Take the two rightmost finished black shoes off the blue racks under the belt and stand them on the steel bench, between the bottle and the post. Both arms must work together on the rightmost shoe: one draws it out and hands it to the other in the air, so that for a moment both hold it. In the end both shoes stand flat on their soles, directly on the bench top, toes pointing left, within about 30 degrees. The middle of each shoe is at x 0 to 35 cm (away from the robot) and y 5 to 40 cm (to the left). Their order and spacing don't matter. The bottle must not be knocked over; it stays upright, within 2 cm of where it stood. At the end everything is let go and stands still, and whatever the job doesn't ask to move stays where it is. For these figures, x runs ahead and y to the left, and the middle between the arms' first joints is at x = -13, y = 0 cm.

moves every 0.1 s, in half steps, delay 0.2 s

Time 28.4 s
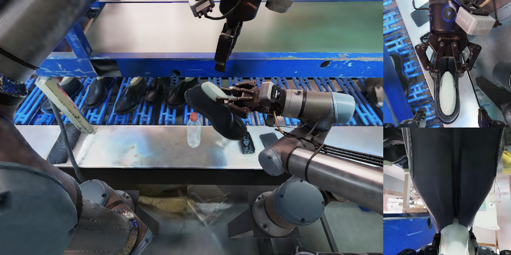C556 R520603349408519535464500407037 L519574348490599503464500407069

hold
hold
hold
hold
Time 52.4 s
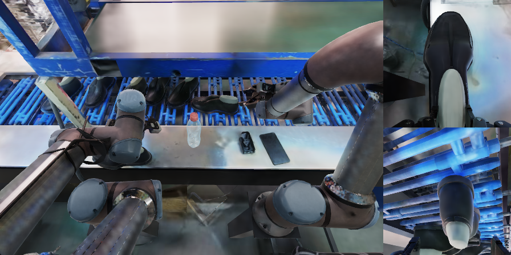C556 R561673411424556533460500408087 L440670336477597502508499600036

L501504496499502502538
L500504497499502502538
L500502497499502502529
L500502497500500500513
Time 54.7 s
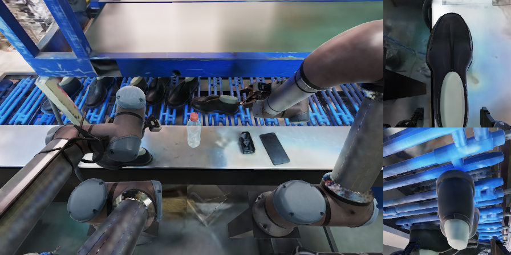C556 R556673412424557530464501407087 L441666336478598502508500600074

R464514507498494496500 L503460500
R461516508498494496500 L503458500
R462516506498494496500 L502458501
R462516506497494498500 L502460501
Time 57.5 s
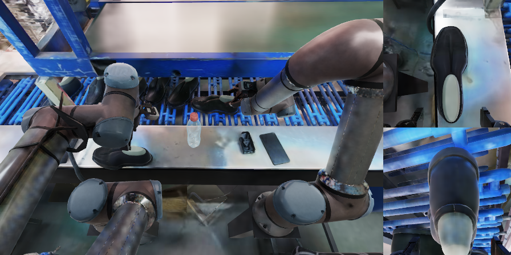C556 R543678415424562522472500404083 L441648336479598501508500600074

R500498500502500501460
R500498500500500500460
R500498500500500500460
R500500500500500500460
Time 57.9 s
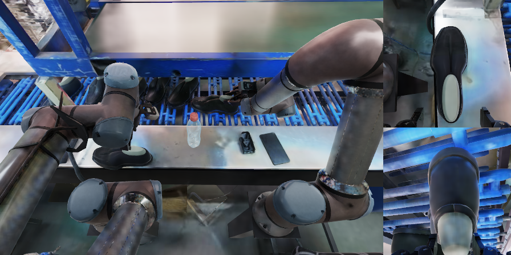C556 R543678415424562523472500404043 L441648336479598501508500600074

R500500500500500500461
R500500500500500500461
R500500500500500500461
hold
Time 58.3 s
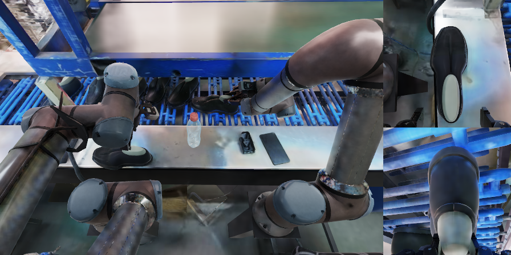C556 R543678415424561523472500404038 L441648336479598501508500600074

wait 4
R500498500
R500496500
R500494500
R500494500
R500492500
R499492502
R499492502
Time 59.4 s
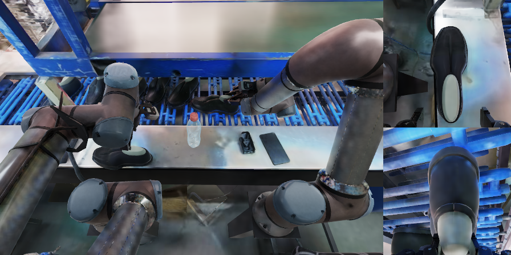C556 R543677415425562522472500404038 L441648336479598502508500600074

R499492502
R499492502
R499492502
R499494502
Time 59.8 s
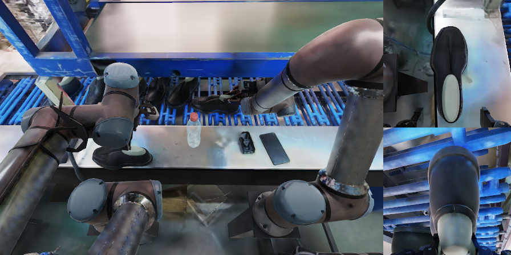C556 R543677415425562522472500404038 L441648336479598502508500600074

R499496502
R499496502
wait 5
R505494496 L497490500
R509490495500500503490 L493480499
R511484486501506506490 L488470499
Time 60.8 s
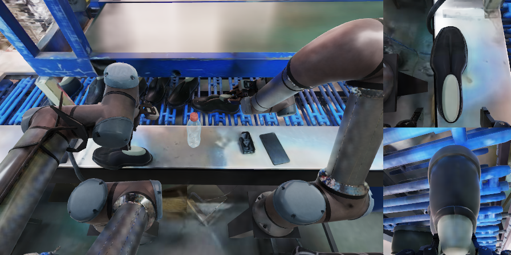C556 R543676415425562523472500404038 L441648336479598502508500600074

R511482476501512506490 L486460499500502503500
R511480470501516508490 L483454499
R509480469501518508490 L483456499
R509484466502520507490 L483454499
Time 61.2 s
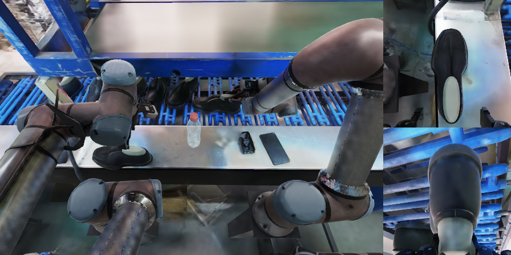C556 R544674414424560524470500405038 L440646335479598501508501600074

R505486464502522507490 L483454499502502504500
R504490462502524504490 L481452498
R500490462502526504490 L481452498
R500492464502524504490 L483456499
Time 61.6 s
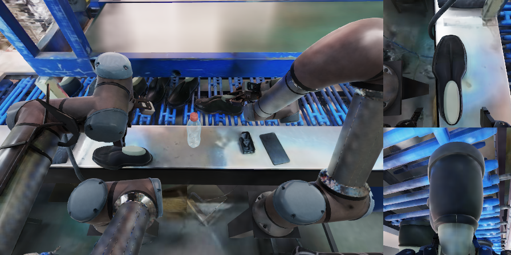C556 R545672410424558531462500407038 L438641335478598501509501600074

R500492464500524503490 L483456499
R500492464500524500490 L483454499500500503500
R500492462498524499490 L481452498
R500492462498524496490 L481452498502502504500
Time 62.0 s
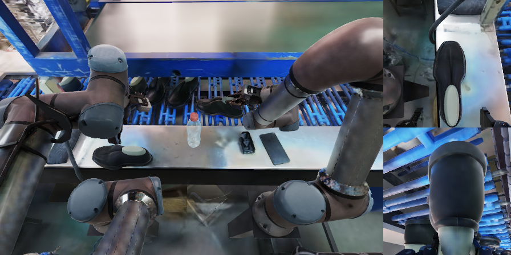C556 R545670406428556540452500412038 L436635335477597502509500600074

R500492462498524496490 L481452498
R500492462495524494490 L481452498
R501492460493524492490 L481450498500502503500
R501490460490524490490 L481450498
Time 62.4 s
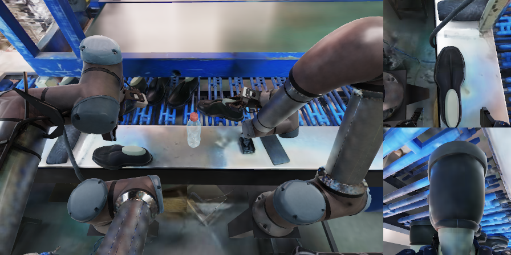C556 R545669402432557546444500417038 L434630335476597502509500600074

R501490460491524488490 L480450497500502503500
R501492466490520490490 L482456496
R500492464489520489490 L482456496502502504500
R500490464487520487490 L484456498
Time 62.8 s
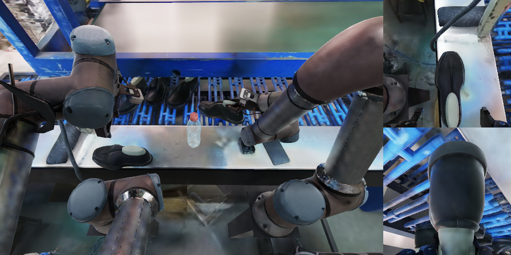C556 R544668397439561550436500423038 L432625335475597502510500599074

R500490464485520486490 L483454499
R500488462485522486490 L481452498500500503500
R502492468489518489490 L484460498
R500490467489518489490 L484460498500500503500
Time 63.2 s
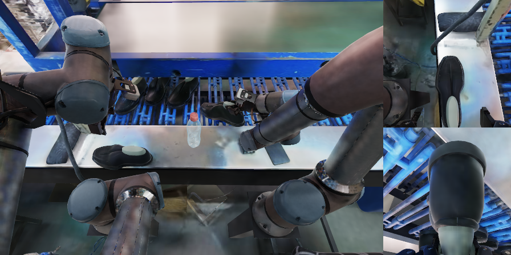C556 R544666393446566552430499428038 L430620334474597503511500599074

R500490467490518490490 L484460498
R499488466490518490490 L484456498500502503500
R499488466489520491490 L481454498
R498486463487520490490 L481452498501502506500
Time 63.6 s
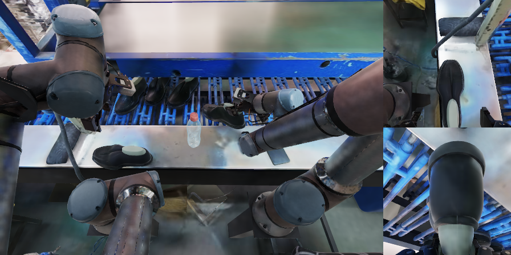C556 R544664389454572553424500435038 L428614334473596503511500599074

R498486463489520491490 L481452498
R498486463489520491490 L481450498
R498486463491520493490 L481450498
R498484463491520493490 L481450498
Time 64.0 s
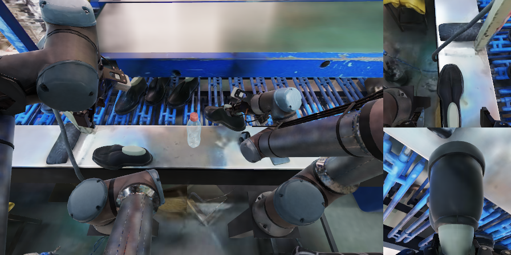C556 R543662386460575553420499441038 L426610334472596503511500599074

R498484463491520493490 L481452498500502503500
R500486467492518494490 L482456496
R499486469492518494490 L482456496
R499486469492520494490 L482456496500502503500
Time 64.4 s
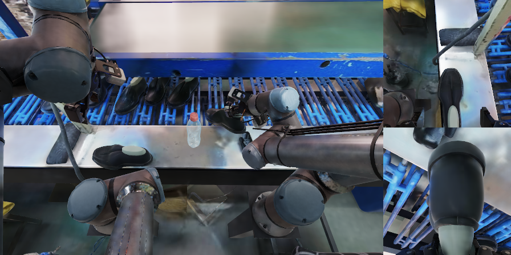C556 R542660381467578553415499447038 L424604334471596503512500599074

R499486466491520495490 L481454498
R497484465489520494490 L481454498500502503500
R497484465489520494490 L481452498
R498484470491518495490 L484458498500502503500
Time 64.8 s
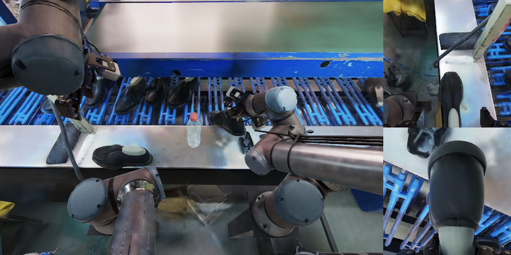C556 R542658378473581552411499454038 L422599333470595504512500599074

R497482472491516495490 L484458498
R498480473491514495490 L484458498502502504500
R497478472489512494490 L482456496
R498478470488510493490 L481454498
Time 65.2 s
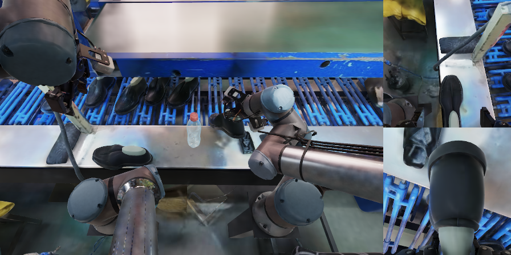C556 R541656373478584551408499462038 L420593333469595504513500599074

R498476470488510493490 L481452498499500504500
R498476470487510495490 L481452498
R498480476489508494490 L484460498
R498478476488506496490 L484460498500502503500
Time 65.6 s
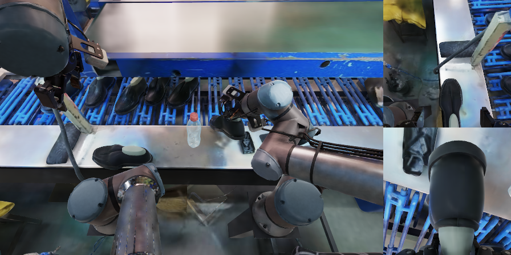C556 R541653370482586548406499465038 L418589333468595504513500599074

R500476477488502496490 L484458498
R500474477487500495490 L482456496
R501470476487498495490 L482454496500502503500
R501470476487498495490 L482452496
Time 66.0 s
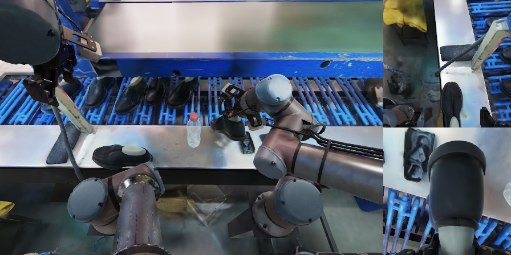C556 R541650367485589544405499468038 L416584333467594504514500599074

R500470474487496495490 L481452498500502503500
R500468474487496495490 L481452498
R500474480488496496490 L486460499500500503500
R500474480489494494490 L486460499
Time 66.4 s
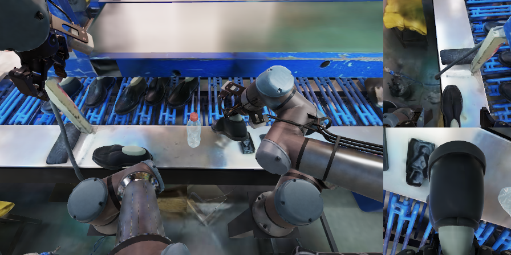C556 R540646364486592538406499467038 L413578333466594505514500599074

R500474480491490495490 L486460499500500503500
R503472480491488495490 L484456498502502504500
R502470478492486497490 L482454496
R503468477492486497490 L482452496
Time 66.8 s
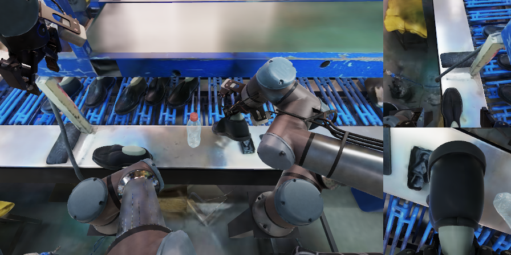C556 R540643361487593534406500465038 L412574333465594505514500599074

R503468477492486497490 L482452496500502503500
R503470480492486497490 L484456498
R502478484495490496490 L488468499
R503486490497494498490 L491478498
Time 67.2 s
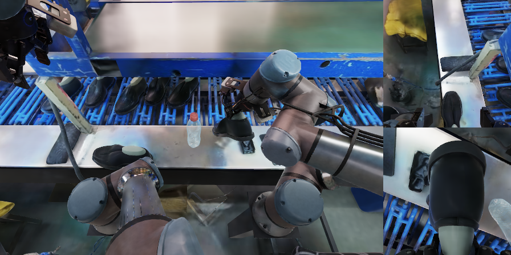C556 R540640359486594530409499459038 L410568332464593506515500599074

R502494494 L496488499
L498492499
L498496499
hold
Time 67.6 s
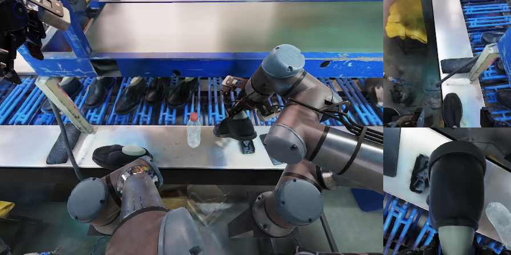C556 R541637357486595528410500457038 L409565332464593506515500599074

hold
hold
hold
hold
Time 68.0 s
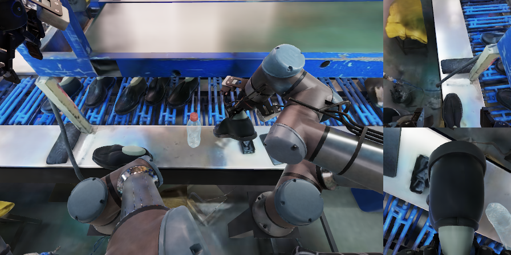C556 R541637357486595528410500456038 L408565332464593506515500599074

R499494492500490500490
R499486482500480500490
R499480472500472500490
R499478469500470500490
R499476466500468500490
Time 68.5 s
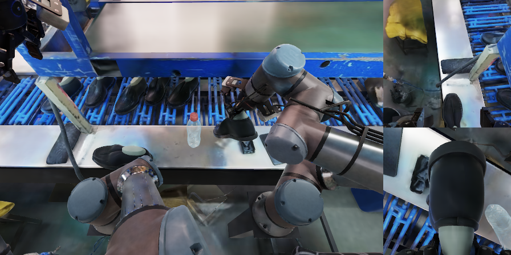C556 R541637356485595527412500453038 L408565332464593506515500599074

R498474463500466500490
R498472460500464500490
R498474463500468500490
R498474463500466500490
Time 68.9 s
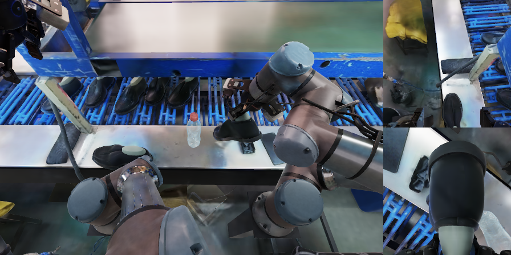C556 R540634352482595525420500440038 L408565332464593506515500599074

R497474462500466500490
R497472462500464500490
R496476466500466500490
R494474465500466500490
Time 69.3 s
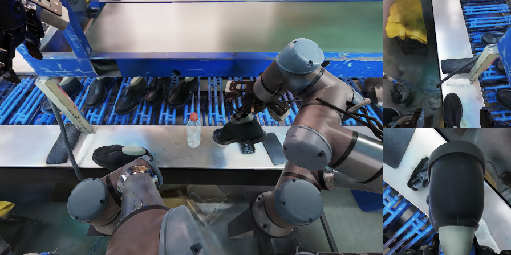C556 R540631348479595522428500431038 L408565332464593506515500599074

R491474465500464500490
R491472463499464502490
R490474467499468502490
R487474467500468503490
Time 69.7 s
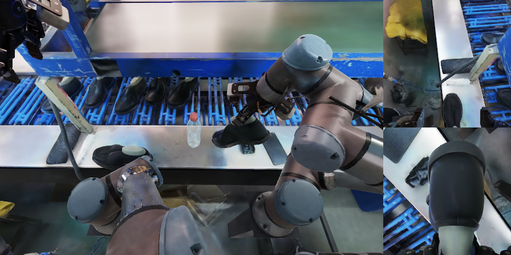C556 R540628344476595519439500421038 L408565332464593506515500599074

R485472468502466501490
R483472466502464501490
R483474469500468500490
R479472471500468500490
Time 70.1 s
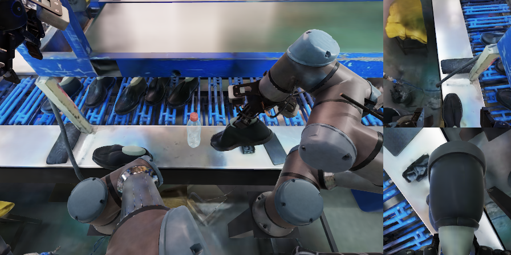C556 R538625340473595515450500413038 L408565332464593506515500599074

R475472473500468500490
R471472475500468500490
R468472475500466500490
R475478480500474500490
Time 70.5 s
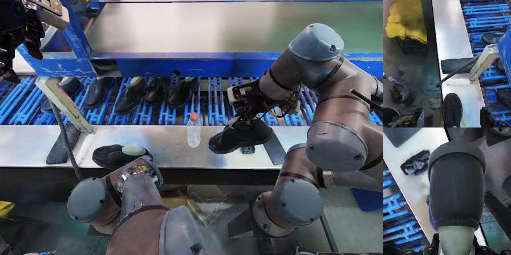C556 R536622336471595512463500407038 L408565332464593506515500599074

R472480483499476502490
R468480485499480502490
R463480489499480502490
R460478489500480500490
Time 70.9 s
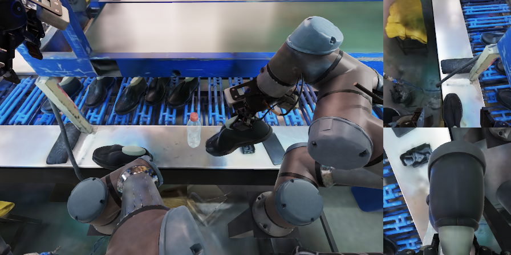C556 R532619334470595508474500403038 L408565332464593506515500599074

R457478490500478500490
R457478490500478500490
R465482490500482500490
R462484493500486500490
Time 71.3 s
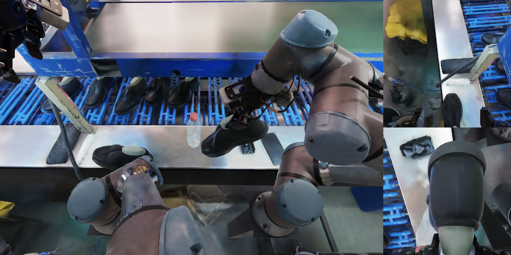C556 R528616332469595506483500402038 L408565332464593506515500599074

R461486495500490500490
R457486497500490500490
R453484499500492500490
R453484499500492500490
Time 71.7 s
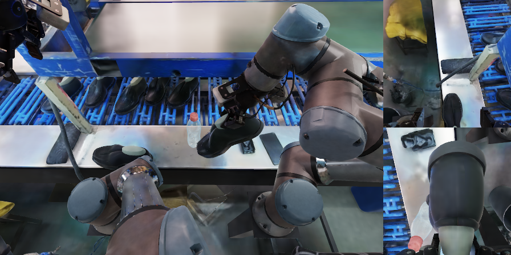C556 R523614332469595504489500401038 L408565332464593506515500599074

R452484500500492500490
R452486500500492500490
R453486499500494500490
R452488500
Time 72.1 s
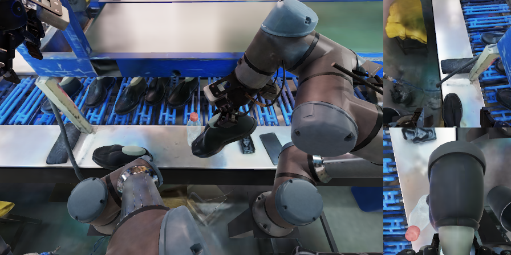C556 R518612331469595502493500400038 L408565332464593506515500599074

R452490500
R450492502
R450492502
R450492502499502502490
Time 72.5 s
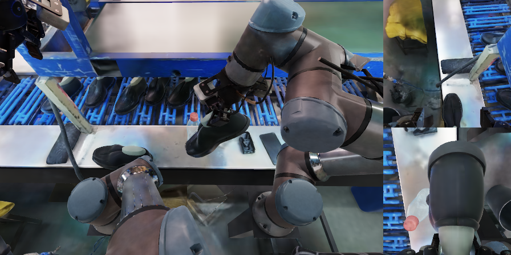C556 R512611331470595502495500400038 L408565332464593506515500599074

R450492502
R449492503
R450494502500504500490
R451496505
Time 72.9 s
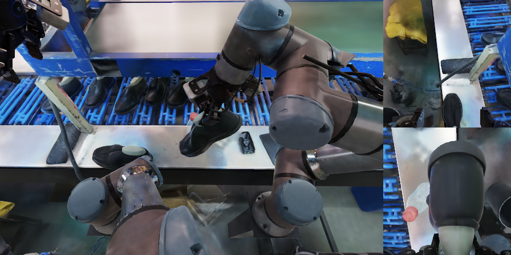C556 R506610332469595501495500400038 L408565332464593506515500599074

R451496507500506500490
R450498509500508500490
R451498510500510500490
R451500510502510501490
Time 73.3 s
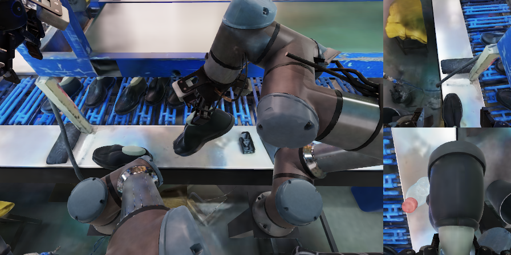C556 R501610332470595502493500400038 L408565332464593506515500599074

R451500510502510501490
R450500512502510501490
R451500510499510502490
R452500513499510502490
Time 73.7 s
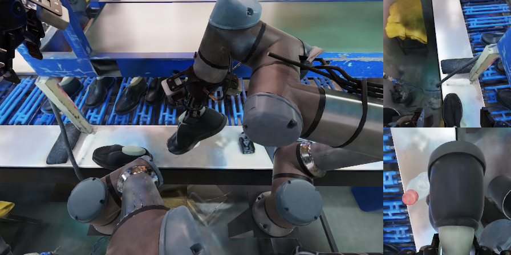C556 R495610333470595503489500401038 L408565332464593506515500599074

R453502514499510502490
R454502517500510500490
R454504517500512500490
R454504520500512500490
